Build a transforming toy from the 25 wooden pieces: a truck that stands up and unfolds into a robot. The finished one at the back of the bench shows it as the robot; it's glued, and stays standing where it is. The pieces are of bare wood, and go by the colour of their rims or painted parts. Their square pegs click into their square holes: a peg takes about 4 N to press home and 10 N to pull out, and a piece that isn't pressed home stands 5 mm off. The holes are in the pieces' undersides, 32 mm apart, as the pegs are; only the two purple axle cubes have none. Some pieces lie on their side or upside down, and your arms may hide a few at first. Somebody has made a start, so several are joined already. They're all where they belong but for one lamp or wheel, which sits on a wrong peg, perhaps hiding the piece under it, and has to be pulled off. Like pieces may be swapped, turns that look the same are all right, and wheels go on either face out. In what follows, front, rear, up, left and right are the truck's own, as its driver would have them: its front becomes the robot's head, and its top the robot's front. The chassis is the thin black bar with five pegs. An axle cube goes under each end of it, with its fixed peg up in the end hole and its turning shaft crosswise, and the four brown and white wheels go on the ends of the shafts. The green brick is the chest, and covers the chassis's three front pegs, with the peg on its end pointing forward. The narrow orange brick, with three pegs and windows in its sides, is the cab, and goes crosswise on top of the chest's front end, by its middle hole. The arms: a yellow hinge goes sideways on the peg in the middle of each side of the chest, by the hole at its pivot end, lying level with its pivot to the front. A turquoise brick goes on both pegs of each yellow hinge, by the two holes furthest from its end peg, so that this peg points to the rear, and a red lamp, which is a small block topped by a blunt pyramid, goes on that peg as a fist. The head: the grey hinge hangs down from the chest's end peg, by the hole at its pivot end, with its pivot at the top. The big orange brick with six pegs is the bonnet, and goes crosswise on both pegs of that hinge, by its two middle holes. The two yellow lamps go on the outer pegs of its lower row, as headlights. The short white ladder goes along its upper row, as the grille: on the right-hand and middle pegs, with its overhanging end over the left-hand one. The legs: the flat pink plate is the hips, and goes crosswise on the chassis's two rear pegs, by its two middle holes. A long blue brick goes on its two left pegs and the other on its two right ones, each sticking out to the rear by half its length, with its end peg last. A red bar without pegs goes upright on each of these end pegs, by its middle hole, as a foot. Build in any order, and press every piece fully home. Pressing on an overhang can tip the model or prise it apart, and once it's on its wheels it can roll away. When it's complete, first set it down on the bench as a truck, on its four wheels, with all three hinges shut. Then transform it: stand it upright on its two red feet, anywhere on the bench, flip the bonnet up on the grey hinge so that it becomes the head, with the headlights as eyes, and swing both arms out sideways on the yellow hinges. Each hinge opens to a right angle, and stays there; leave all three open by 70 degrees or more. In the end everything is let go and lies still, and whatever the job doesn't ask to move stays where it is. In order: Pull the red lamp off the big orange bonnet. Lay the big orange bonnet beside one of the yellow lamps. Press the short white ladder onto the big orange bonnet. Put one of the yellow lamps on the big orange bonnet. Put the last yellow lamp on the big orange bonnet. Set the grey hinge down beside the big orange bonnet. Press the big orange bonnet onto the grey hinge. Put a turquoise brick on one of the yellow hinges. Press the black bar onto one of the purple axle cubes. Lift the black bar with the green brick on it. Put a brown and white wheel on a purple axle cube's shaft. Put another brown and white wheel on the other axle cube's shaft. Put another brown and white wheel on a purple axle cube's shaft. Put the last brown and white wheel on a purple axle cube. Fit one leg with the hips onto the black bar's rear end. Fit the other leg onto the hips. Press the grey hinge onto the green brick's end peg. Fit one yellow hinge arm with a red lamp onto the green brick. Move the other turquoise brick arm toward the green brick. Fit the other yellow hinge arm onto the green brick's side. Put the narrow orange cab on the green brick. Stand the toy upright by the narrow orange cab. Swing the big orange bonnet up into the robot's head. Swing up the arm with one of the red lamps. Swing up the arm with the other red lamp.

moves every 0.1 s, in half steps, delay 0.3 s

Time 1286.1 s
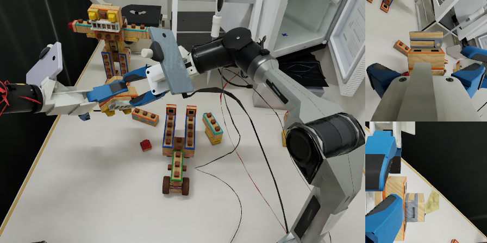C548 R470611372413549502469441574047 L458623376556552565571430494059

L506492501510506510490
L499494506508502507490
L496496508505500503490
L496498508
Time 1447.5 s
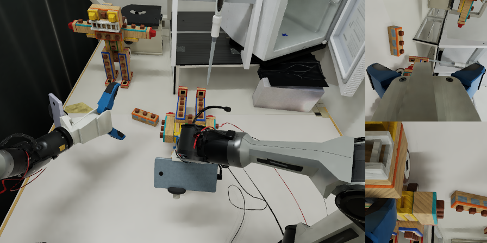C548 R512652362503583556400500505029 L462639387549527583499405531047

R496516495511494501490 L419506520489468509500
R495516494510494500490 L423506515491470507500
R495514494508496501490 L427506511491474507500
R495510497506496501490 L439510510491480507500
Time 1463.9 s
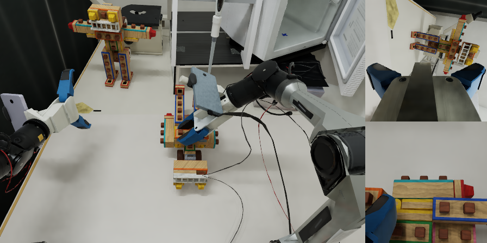C548 R504644363431572501500499600029 L431634392510534594486407535047

hold
hold
hold
hold
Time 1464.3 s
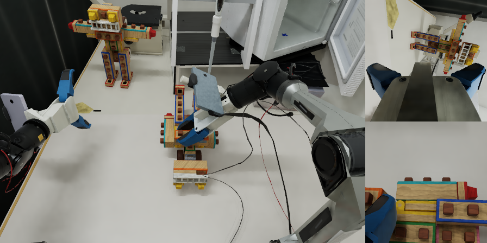C548 R504644362430571500500499600029 L431634392510534594486407535047

R501506502
R503512500
R503516500500500503490
R502516503
R501510507
R499508508
R502508509
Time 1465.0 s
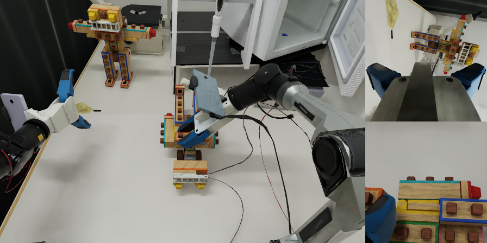C548 R504645361429571499499500600029 L431634392510534594486407535047

R502508509
R502508509
R501508507
R501506507
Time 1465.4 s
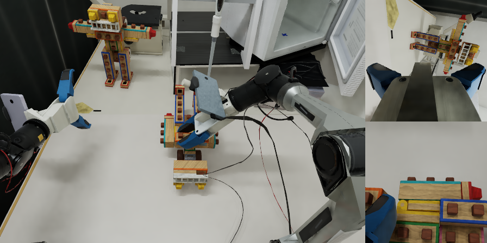C548 R504645361429570499499500600029 L431634392510534594486407535047

R501506507
R501504504
hold
hold
hold
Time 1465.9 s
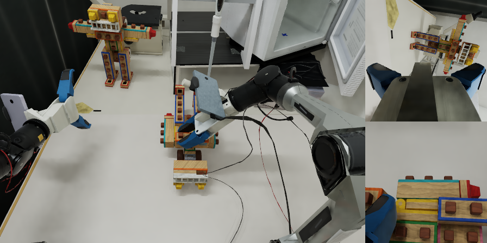C548 R504645361429570500499500600029 L431634392510534594486407535047

R498506501
R498512501
R498518501
R499516498499498498490
R499510498
R500508497
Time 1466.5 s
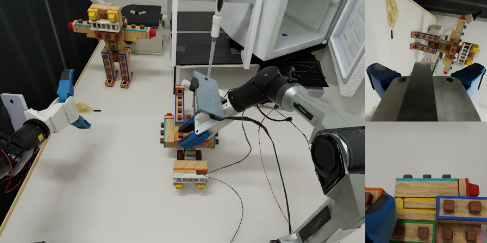C548 R504647362429570500500500600029 L431634392510534594486407535047

R500508497
R502508499
R502504499
hold
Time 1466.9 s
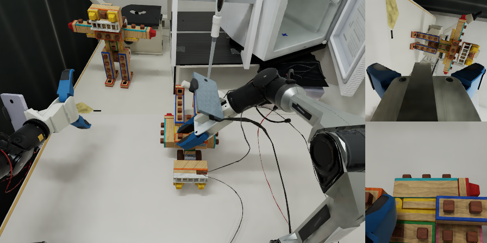C548 R504648362429570500500500600029 L431634392510534594486407535047

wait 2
R510522497499496496490
R518542494495490491490
R523550490494488489490
R530558487494488487490
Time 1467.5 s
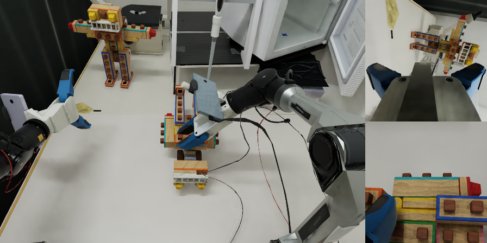C548 R504648362429570499499501600029 L431634392510534594486407535047

R530558487494494487490
R531560481492498486490
R529560482492502486490
R530558479492504486490
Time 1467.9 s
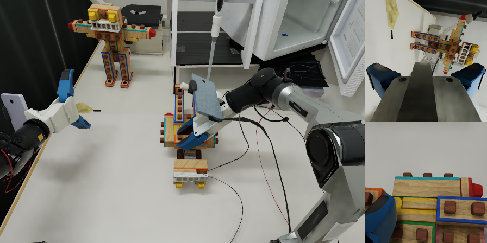C548 R504649363429571498497501600029 L431634392510534594486407535047

R529556482492508486490
R530554484490510487490
R517530489493506495490
R506506495497502500490
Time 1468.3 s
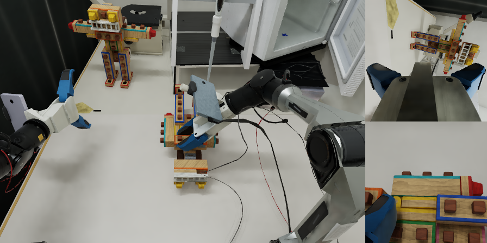C548 R504650363430571499498500600029 L431634392510534594486407535047

R502494493496498501490
R498482494498498504490
R500484497
R500486497
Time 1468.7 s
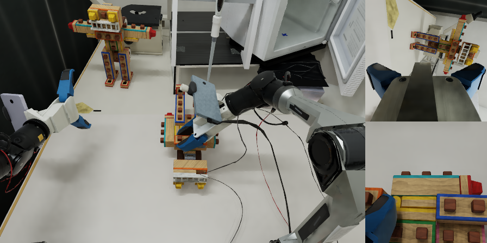C548 R504650362429571500500500600029 L431634392510534594486407535047

R500486497
R500486497
R500488497
R500486497
R500488497
R499490498
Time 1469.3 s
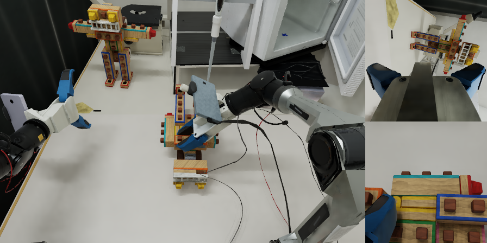C548 R504650362430571500500500600029 L431634392510534594486407535047

R498490501
R497490502
R495492504
R497492505
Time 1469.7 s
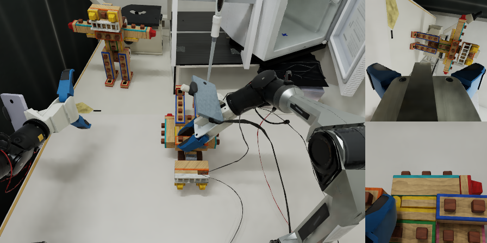C548 R504650362430571499499501600029 L431634392510534594486407535047

R497494505
R498494504
R498494504
R498496504
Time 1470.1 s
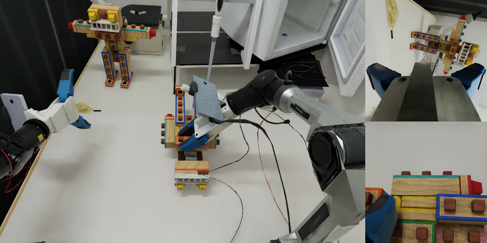C548 R504650361429571498499501600029 L431634392510534594486407535047

R498496504
R498496504
R498496504
R498496501
R498498501
hold
R498498501500500500519 L496476518497496502505
R498498501500500500519 L493452536494492505505
R498498501500500500515 L492456535495490504500
R504496492 L509448531490494500500
R510486490493498495500 L531440529483496498500
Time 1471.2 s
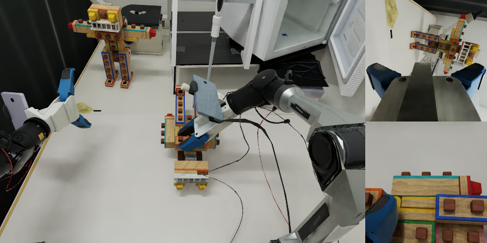C548 R504648362429570500500500600039 L431632393510535593487407536050

R527466489504498489500 L564428516478506495500
R544454485514500482500 L586428499475512491500
R559468484518500478500 L592448481477520490500
R564484485518502478500 L586462470480520490500
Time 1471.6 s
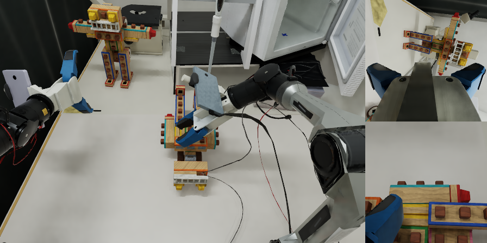C548 R503643364428569502502498600047 L435622399507539592487409540052

R567496488517502479500 L579470468481520492500
R573508489515504478500 L576470463484520492500
R578520489514504479500 L572468459485520491500
R582524491517504479500 L572466456485520491500
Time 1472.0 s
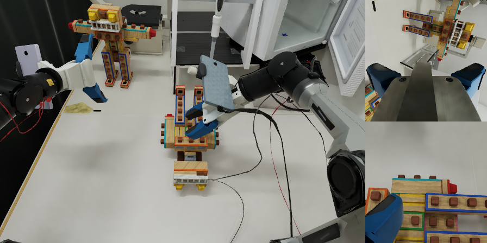C548 R510633364433573513503485599047 L449612397518548586487415550052

R559526491510500484500 L549478469491514495500
R553528494509500485500 L546476464491512495500
R556530497509502485500 L551474458489514493500
R563530496512502483500 L560466447487518490500
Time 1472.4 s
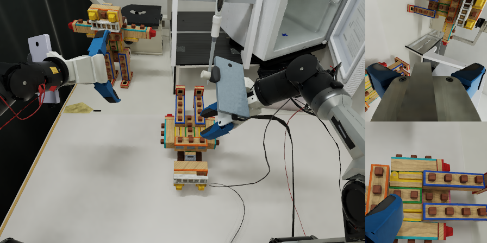C548 R519631362438576522505476597047 L460607392529552580488419557052

R547528499509502485500 L543476461491512492500
R533526500503500488500 L541476455491512492500
R520526500498500491500 L543472448488514491500
R517526499497500492500 L551462435487516490500
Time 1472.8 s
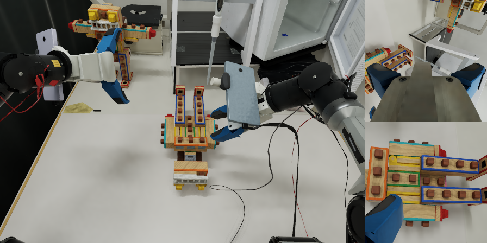C548 R527631361442576529504468594047 L469601385538555575490422562052

R516526500497500492500 L536470452491512492500
R516526500497500492500 L532474447490510490500
R513522500498500494500 L535470437486510488500
R509516498 L542464424483512488500
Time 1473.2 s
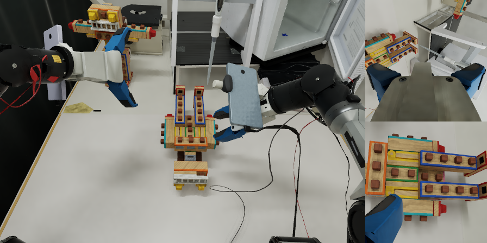C548 R528631362444577530504466594047 L477598378546557568492426567052

R504510499 L551478422477514487500
R500506500 L556498426471516489500
L547508443473514491500
L547534463469512496500
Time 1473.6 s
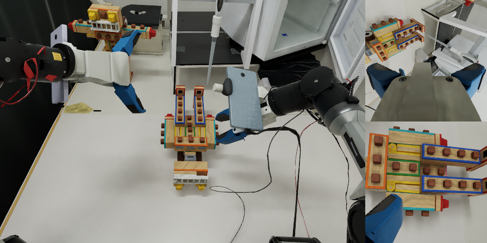C548 R530634361446578530503466594047 L484594369553559561493432573052

L548554477466510499500
L545556483467508500500
L540562489468506502500
L536566497470506503500
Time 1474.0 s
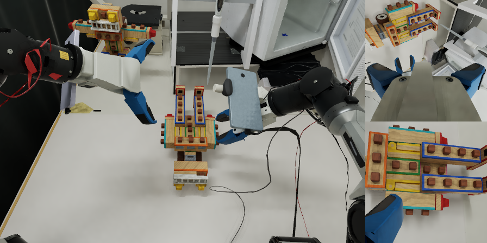C548 R530634361446579530504466594047 L492597361559565548496444582052

L537572502468504502500
L532578502468504502500
L529578505468502502500
L525580503468502502500
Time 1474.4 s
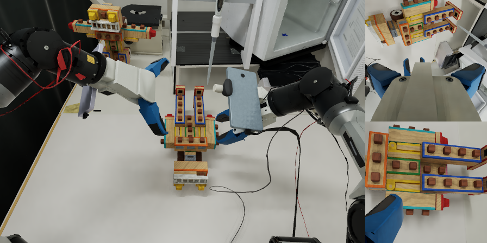C548 R530634361446579530504467594047 L499608361559573534499459591052

L523584500467502503500
L520580497470502503500
L516574495471500502500
L511558494477500503500
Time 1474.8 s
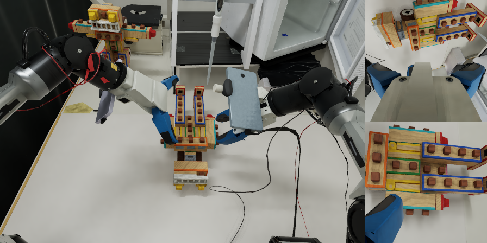C548 R530634361446579530504467594047 L505622363559578520500474597052

L509548493480500500500
L507540492483500501500
L504534492484500500500
L502528493486502501500
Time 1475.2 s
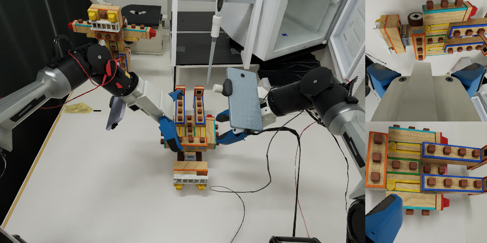C548 R530634361446579530504467594047 L508633363558581510500488599052

L501524492488502501500
L501518492490502500500
L501512492492500499500
L501514492490500500500
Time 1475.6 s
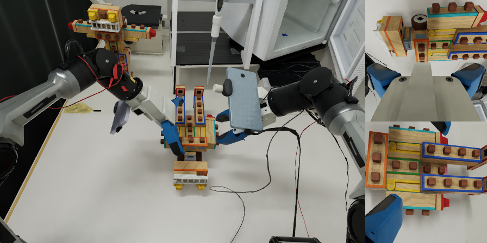C548 R530634361446579530504467594047 L509639363557582504500495600052

L499516493490502500500
L499512493493502501500
L497504492
L498498491
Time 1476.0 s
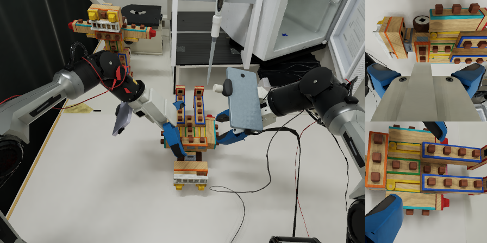C548 R530634361446579530504467594047 L510642363557582502499498600052

L497496492
L497496492
L497496492
L498496494
L499498496
hold
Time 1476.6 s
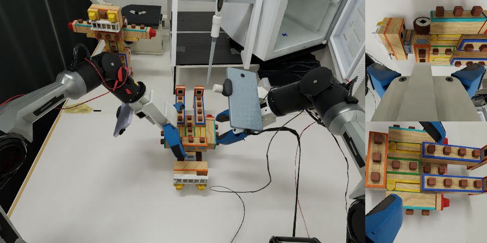C548 R530634361446579530504467594047 L510643363557582500499500600052

hold
hold
L498498497501500502500
L496498495501500504500
